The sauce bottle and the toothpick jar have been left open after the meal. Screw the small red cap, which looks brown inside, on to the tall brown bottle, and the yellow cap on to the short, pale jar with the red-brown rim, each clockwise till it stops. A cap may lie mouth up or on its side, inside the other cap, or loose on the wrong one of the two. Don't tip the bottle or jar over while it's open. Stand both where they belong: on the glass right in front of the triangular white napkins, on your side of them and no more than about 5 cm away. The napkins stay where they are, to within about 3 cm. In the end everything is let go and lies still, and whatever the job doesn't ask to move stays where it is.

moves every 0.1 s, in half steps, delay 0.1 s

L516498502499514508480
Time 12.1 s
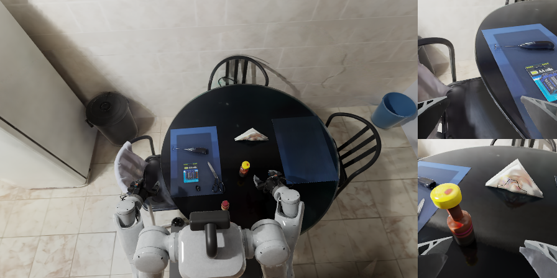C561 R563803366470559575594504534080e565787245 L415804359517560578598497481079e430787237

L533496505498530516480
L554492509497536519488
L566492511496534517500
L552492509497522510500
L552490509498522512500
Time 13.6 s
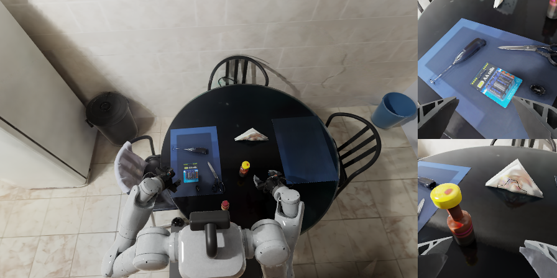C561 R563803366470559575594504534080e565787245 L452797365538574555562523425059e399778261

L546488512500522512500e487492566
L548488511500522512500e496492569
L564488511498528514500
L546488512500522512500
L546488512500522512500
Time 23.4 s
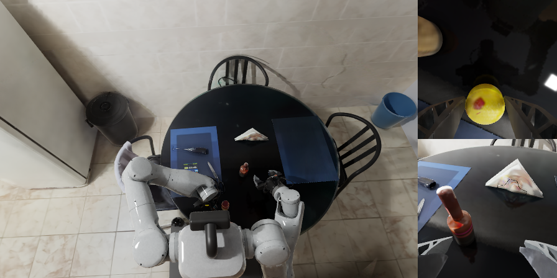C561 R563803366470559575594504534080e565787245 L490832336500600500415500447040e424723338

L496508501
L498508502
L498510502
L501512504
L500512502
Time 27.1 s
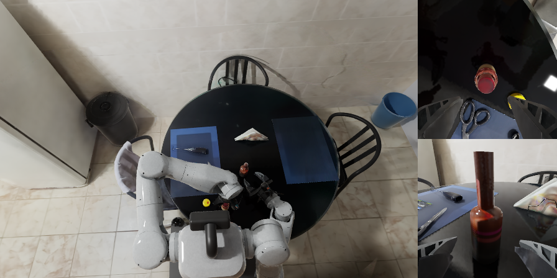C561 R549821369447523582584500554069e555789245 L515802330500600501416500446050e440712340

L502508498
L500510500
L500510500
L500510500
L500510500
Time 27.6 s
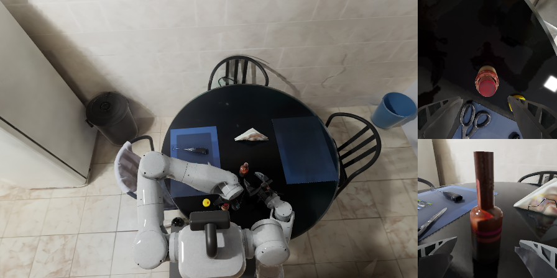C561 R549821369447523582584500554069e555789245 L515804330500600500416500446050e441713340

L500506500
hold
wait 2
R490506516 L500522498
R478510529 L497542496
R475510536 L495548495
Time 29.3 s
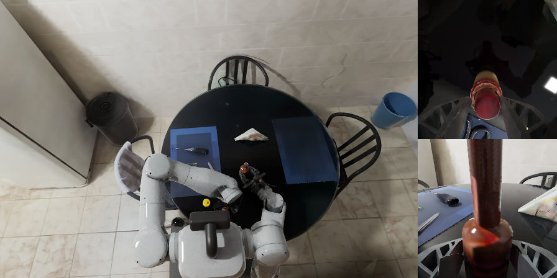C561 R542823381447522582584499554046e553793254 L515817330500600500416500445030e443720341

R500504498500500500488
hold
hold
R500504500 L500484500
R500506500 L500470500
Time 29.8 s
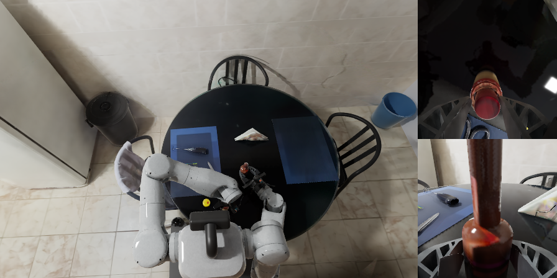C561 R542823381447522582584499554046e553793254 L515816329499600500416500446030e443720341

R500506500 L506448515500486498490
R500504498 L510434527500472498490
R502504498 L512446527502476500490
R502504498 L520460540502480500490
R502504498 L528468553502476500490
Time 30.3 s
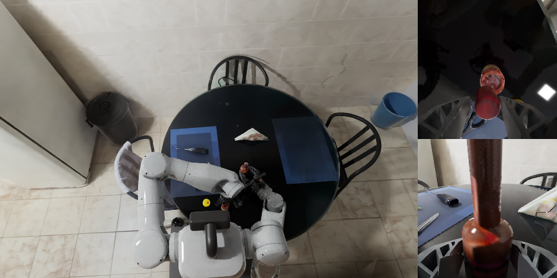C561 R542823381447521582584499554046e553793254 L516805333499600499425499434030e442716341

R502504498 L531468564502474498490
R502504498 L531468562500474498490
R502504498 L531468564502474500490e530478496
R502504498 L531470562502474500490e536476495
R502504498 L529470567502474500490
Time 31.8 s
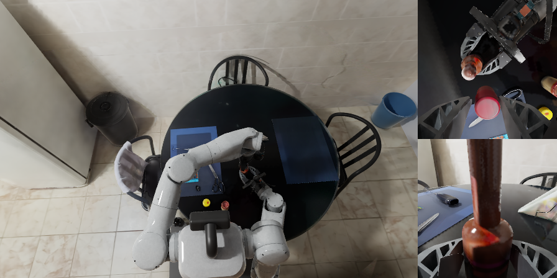C561 R542823381447521582584499554046e553793254 L537785373500600500478500402030e468707336

R502504498 L509494519500492500490
R502504498 L504502512500490500490e515494492
R502504498 L501508506500488500490e509494495
R502504498 L495508511504488501490
R502504498 L499506508502488500490
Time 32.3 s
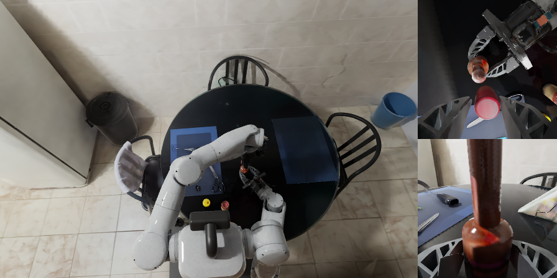C561 R542823381447521582584499554046e553793254 L538786376500600500488500401030e473708334

R502504498 L500508502500490500490
R502504498 L500508502500490500490
R502504498 L502508500500490500490
R502504498 L502504502
R502504498 Le505492495
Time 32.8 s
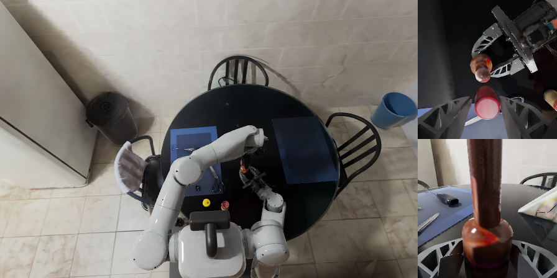C561 R542823381447521582584499554046e553793254 L538788377499600500496500400030e473709334

R502504498 Le503490495
R502504498 L497496506
R502504498 L499496504
R502504498 L501496504
R502504498
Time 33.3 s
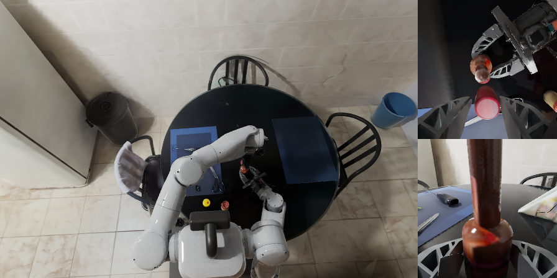C561 R542823381447521582584499554046e553793254 L538788377499600500497500400030e474709334

R502504498
R502504498
R502504498
R502504498 L504504499
R502504498 L506506501
R502504498 L508508501498502498490
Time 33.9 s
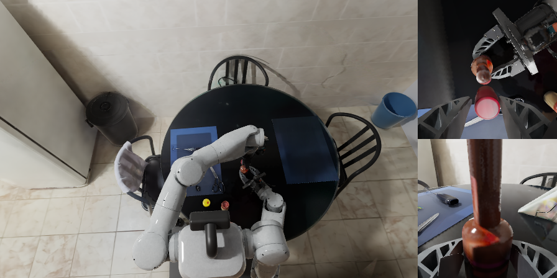C561 R542823381447521582584499554046e553793254 L539788377500600501497501400030e475709334

R502504498 L506506501
R502504498 L506506503
R502504498 L508508501
R502504498 L508508501
R502504498 L504506501
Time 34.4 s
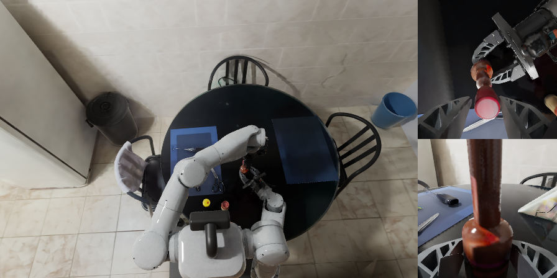C561 R542823381447521582584499554046e553793254 L541789377500600500496500400030e477711333

R502504498 L506506503
R502504498 L506508503e517502492
R502504498 L508508501e517502492
R502504498 L501504508
R502504498 L501506506
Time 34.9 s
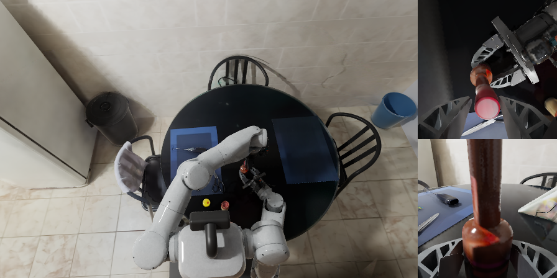C561 R542823381447521582584499554046e553793254 L543790378500600499496499400030e480712331

R502504498 L500512502
R502504498 L500514500
R502504498 L500510500
R502504498 L500508500
R502504498 L500512498
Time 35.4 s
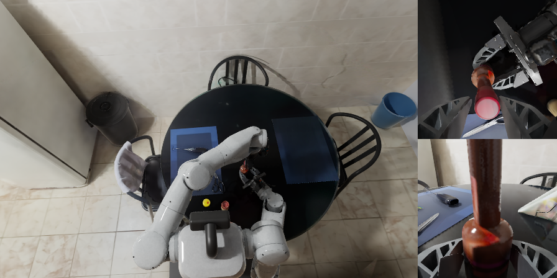C561 R542823381447521582584499554046e553793254 L543792378500600500496500400030e481713331

R502504498 L500514498
R502504498 L500510498
R502504498 L500510498
R502504498 L499512496
R502504498 L499514496
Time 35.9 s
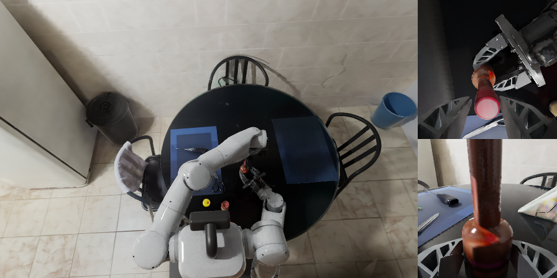C561 R542823381447521582584499554046e553793254 L543794378500600500496500400030e481714332

R502504498 L499514496
R502504498 L499514496
R502504498 L499514496
R502504498 L500510498
R502504498 L499510496
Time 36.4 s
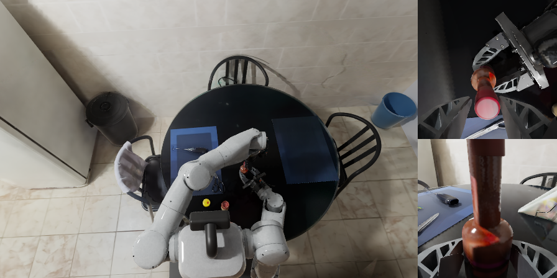C561 R542823381447521582584499554046e553793254 L543797378500600500496500400030e481715332

R502504498 L499510496
R502504498 L499512496
R502504498 L499512496
R502504498 L499512496
R502504498 L499514496
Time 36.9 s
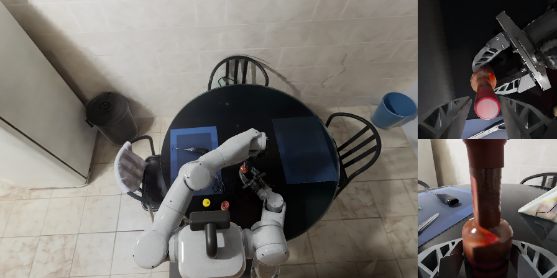C561 R542823381447521582584499554046e553793254 L543798378500600500496500400030e481716332

R502504498 L500500500
R500504498
R502504498
R502504498
R502504498
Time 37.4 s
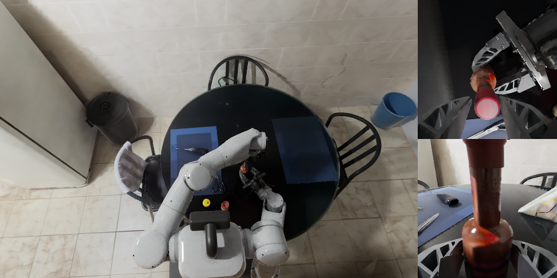C561 R542823381447521582584499554046e553793254 L543798378500600500496500400030e481717332

R502504498 L500502500500524500490
R502504498 L502504498502548500490
R502504498 L500500500500500500490
R500504498 L500500500500500500490
R500504498 L502500500500512500490
R500504498 L500500500500508500490
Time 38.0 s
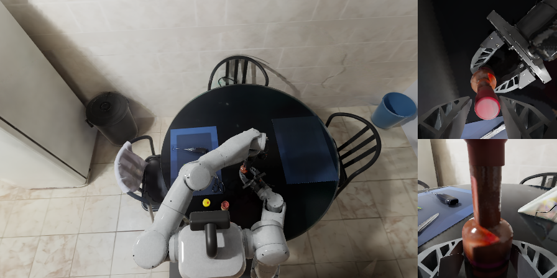C561 R542824381447521582584499554046e553793254 L543798378501600500481500402030e481717332

R500504498
R500504498
R500504498
R500504498
R500504498 L500502500
R500504498 L500504500500510500490
R500504498 L500504500500522500490
R500504498 L500504500502528500490
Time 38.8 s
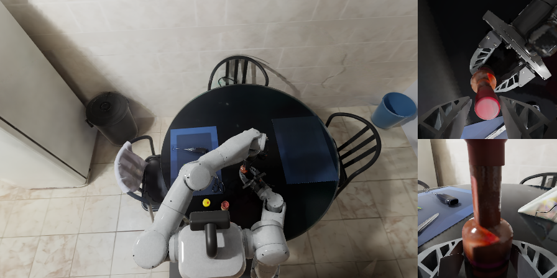C561 R542824381447521582584499554046e553793254 L543798378501600499474500403030e481717332

R500504498 L500504500502530500490
R500504498 L500502500502530500490
R500504498 L500500500502528502490
R500504498 L500500500500528502490
R500504498 L500502500500528502490e498510502
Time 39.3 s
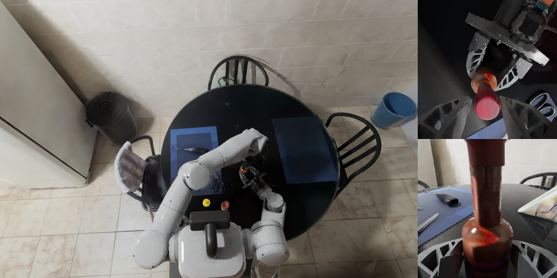C561 R542824381447521582584499554046e553793254 L544798378501600500450500413030e481716332

R500504498 L500502500500528500490
R500504498 L502504500500528498490
R500504498 L500504502502528500490
R500504498 L500504502502528500490
R500504498 L500502502502516500490
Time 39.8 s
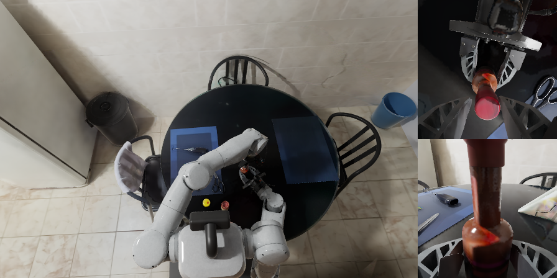C561 R542824381447521582584499554046e553793254 L543798378501600500429500430030e480717332

R500504498
R500504498
R500504498
R500504498 L500500500
R500504498
R500504498
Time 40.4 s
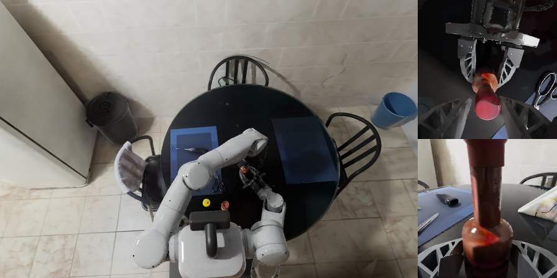C561 R542824381447521582584499554046e553793254 L543798378501600500426500433030e480717332

R500504498
R500504498
R500504498
R500504498
R500504498
R500504498
R500504498
R500504498
R500504498
R500504498 L500500500500524500490
R500504498 L500502500500548500490
R500504498 L500502500500556500490
R500504498 L500502500500556500490
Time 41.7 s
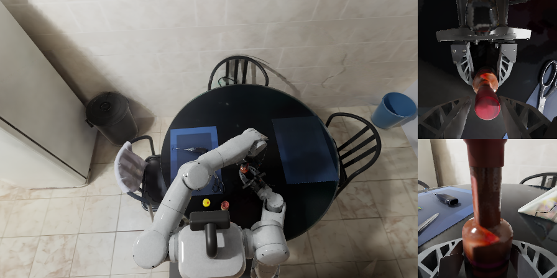C561 R542824381447521582584499554046e553793254 L543798378501600500412500452030e480717332

R500504498 L500502500502556500490
R500504498 L500502500502556500490
R500504498 L500502500500556500490e493510505
R500504498 L502504500500556500490e493512505
R500504498 L502502498499552496490
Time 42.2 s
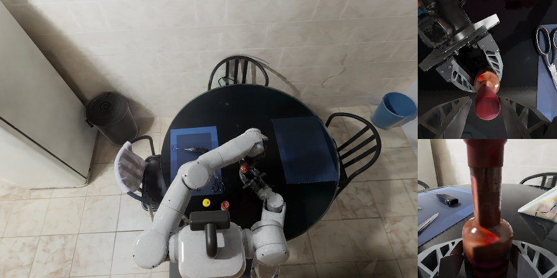C561 R542824381447521582584499554046e553793254 L543798377499600500400499503030e479717333

R500504498 L502502500500550498490
R500504498 L502500498500550498490
R500504498 L502502500500548500490
R500504498 L502498500500526498490e495510505
R500504498 L504502499e494510503
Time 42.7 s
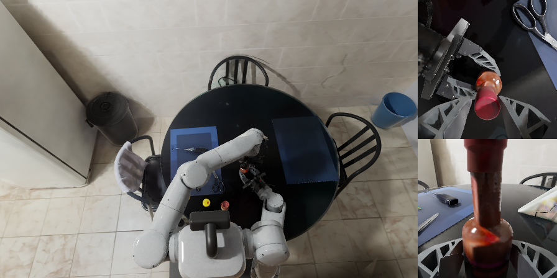C561 R542824381447521582584499554046e553793254 L543799377500600500411500546030e478718333

R500504498 L504504497
R500504498 L504506499
R500504498 L500500500
R500504498
R500504498 L500498500
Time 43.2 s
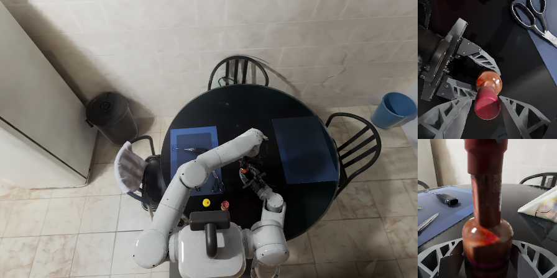C561 R542824381447521582584499554046e553793254 L543799377501600500412501547030e478719334

R500504498
R500504498
R500504498
R500504498
R500504498
R500504498
R500504498
R500504498
R500504498
R500504498 L498500500500500502525
R500504498 L496500503503502504525
R500504498 L497506505503502504518
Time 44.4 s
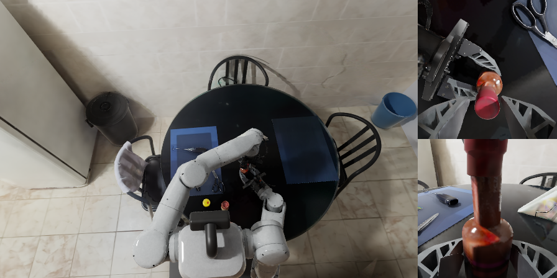C561 R542824381447521582584499554046e553793254 L542799377501600500412501547043e478719334

R500504498 L498508502
R500504498 L498512500
R500504498 L500510500e496518503
R500504498 L500506500500462500500e496516503
R500504498 L502502498499424496500
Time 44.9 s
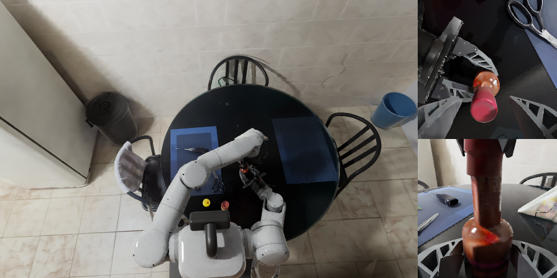C561 R542824381447521582584499554046e553793254 L542801378499600501409499542053e478720334

R500504498 L496500503500408500500
R500504498 L496502501500402500500
R500504498 L500502498500400500500
R500504498 L499502496498402500500
R500504498 L500500498498402500500
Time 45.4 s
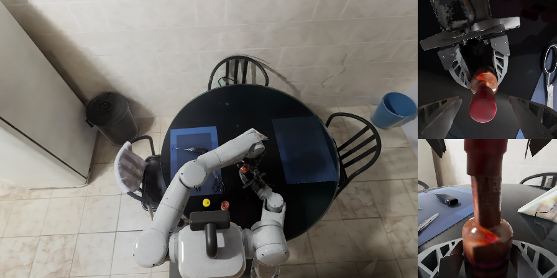C561 R542824381447521582584499554046e553793254 L542801378500600501409500458053e477722334

R500504498 L502500498500402500500
R500504498 L502500498500402500500
R500504498 L502500498500402498500
R500504498 L502502498500444498460
R500504498 L499502496498486500460
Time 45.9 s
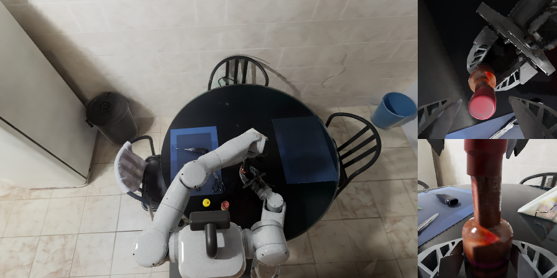C561 R542824381447521582584499554046e553793254 L542801378499600501473501404046e478723334

R500504498 L500500498498500500473
R500504498 L500500500500500500482
R500504498 L500502500500500500482
R500504498 L500502500500500500482
R500504498
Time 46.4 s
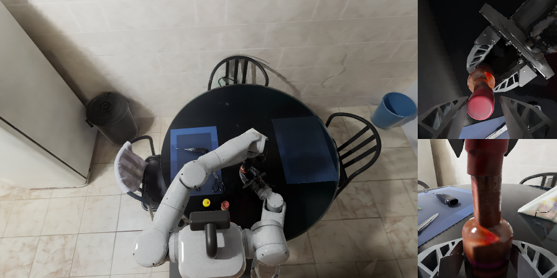C561 R542824381447521582584499554046e553793254 L542801378500600500476500403032e478723334

R500504498
R500504498
R500504498
R500504498
R500504498
R500504498
R500504498
R500504498 L500500500500524500490
R500504498 L498502500500550500490
R500504498 L498500502500558500490
R500504498 L498500502500558502490
R500504498 L498500502500558502490
R500504498 L498500502500558502490
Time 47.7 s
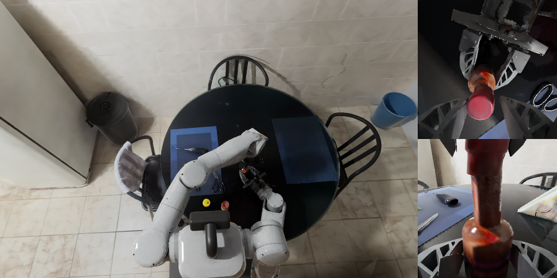C561 R542824381447521582584499554046e553793254 L542801378500600500436500423032e478723334

R500504498 L498502502500558500490
R500504498 L498502502500558500490
R500504498 L498504502500558500490
R500504498 L498504502502558500490
R500504498 L499506504502558500490
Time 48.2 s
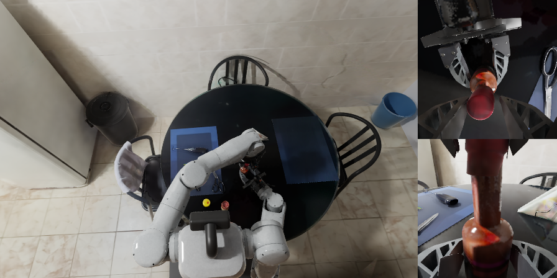C561 R542824381447521582584499554046e553793254 L542801378500600500405500468032e478722334

R500504498 L498506502500558500490
R500504498 L500500500500500500490
R500504498 L500500500500500500490
R500504498 L500498500500514500490
R500504498 L500498500500508500490
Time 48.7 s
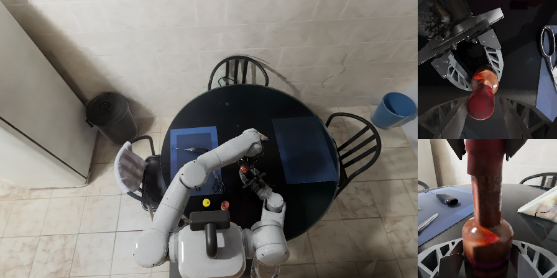C561 R542824381447521582584499554046e553793254 L542801379500600500400500492032e478722334

R500504498
R500504498
R500504498
R500504498 L500502500
R500504498 L500506500500510500490
R500504498 L500506500500522500490
R500504498 L500500500500500500490
R500504498 L500500500500500500490
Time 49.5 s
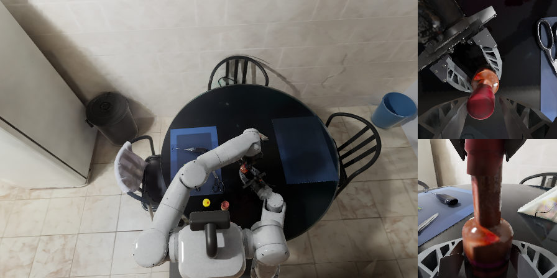C561 R542824381447521582584499554046e553793254 L542801379501600500400501501031e478722334

R500504498 L500498500
R500504498
R500504498
R500504498
R500504498 L500500500500508500490
R500504498 L500500500500514500490
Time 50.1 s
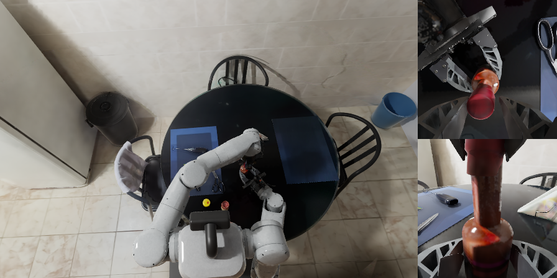C561 R542824381447521582584499554046e553793254 L542801379501600500400501503031e478722334

R500504498 L500500500500516500490
R500504498 L500500498500516500490
R500504498 L500500498500510500490
R500504498
R502504498
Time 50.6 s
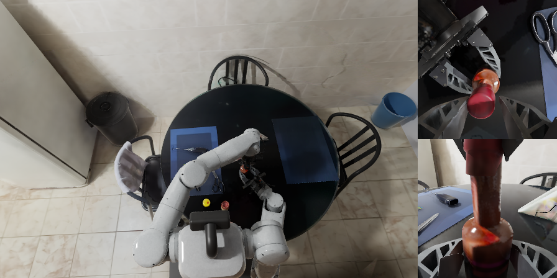C561 R542824381447521582584499554046e553793254 L542801379501600500401501513031e477722334

R502504498
R500504498
R500504498
R502504498
R502504498
R502504498 L500500500500500500514
R502504498 L500500500500500500514
R502504498 L500500500500500500511
R502504498
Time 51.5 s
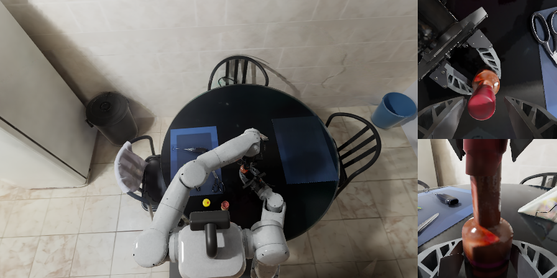C561 R542824381447521582584499554046e553793254 L542801379501600500401501514042e477722334

R502504498
R502504498
R502504498
R502504498
R502504498
R502504498 L500484500
R502504498 L500470500
R502504498 L491452493500490500500
R502504498 L480442485500480500500
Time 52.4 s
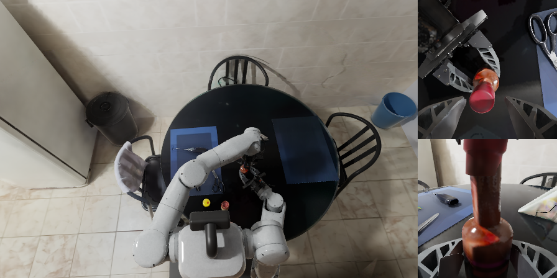C561 R542824381447521582584499554046e553793254 L542798378501600500401501513043e476720335

R502492498 L464470473502480500516
R502482498 L452506460500484500516
R500474498 L449524455498488500509
R504460516502504500490 L450526457500486502500e441472508
R509448533504508499490 L447528455500486502500e446472503
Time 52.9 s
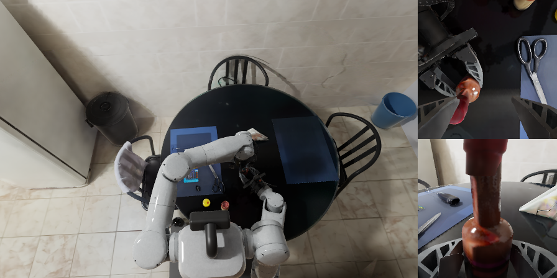C561 R541822381447524582584501554046e553793254 L532795371501600500400501495058e461712339

R509444539506508499490 L446528459500486502500
R509462553506508499490 L446528459500486500500
R512482569504508499490 L447528455498486500500
R510490573504506501490 L448526457498486502500
R512488575504506501490 L449526455500484502500
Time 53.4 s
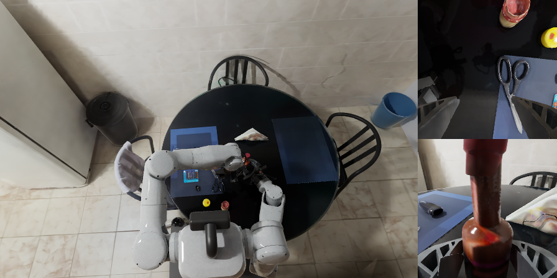C561 R544818392453524585588501548046e553795261 L519802361501600500402501481058e447708339

R515488577504508499490 L447526453500484500500
R512486575506508499490 L447526455498486500500
R510484575506508501490 L448524457498486500500
R513482577504508501490 L447524455498484500500
R512480573504508499490 L447522455498486500500
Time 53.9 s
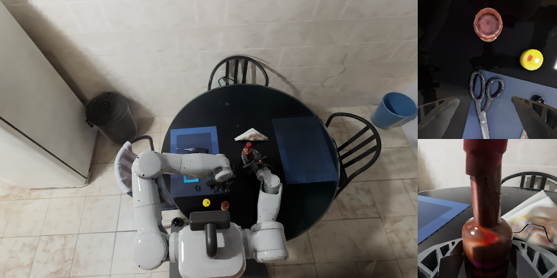C561 R547819409460524588591501541046e553796276 L506808350500600500406501466058e435708338

R512486569504508499490 L447524455500486500500e447520493
R511496567504506499490 L445526453500484502500e446524491
R511496563504506499490 L451526450496486501500
R507490539504504501490 L474514469498492500500
R502494518504504501490 L481520480500492500500
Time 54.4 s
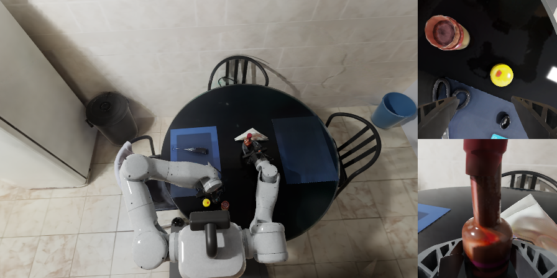C561 R550821424465524591593500536046e553794289 L494813340500600500411500454058e424712336

R503504508504506499490 L483526482500490498500
R501506506504506499490 L479530479498490500500
R501502504 L484524484498492500500
R501500504 L486520488
R501498504502504502490 L488516489500496500500
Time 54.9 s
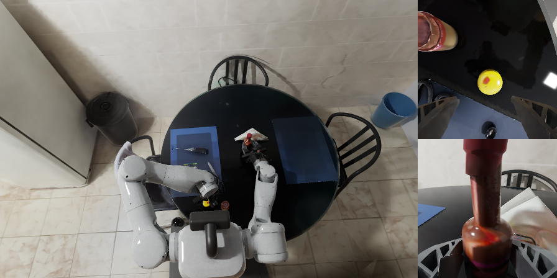C561 R550823425468523592594500533046e552794290 L490819337500600500415500448058e421715336

R503498504 L493508493
R500500502 L497508494
R502502502 L500510498
R502504502 L500512498
R502506500 L500512500
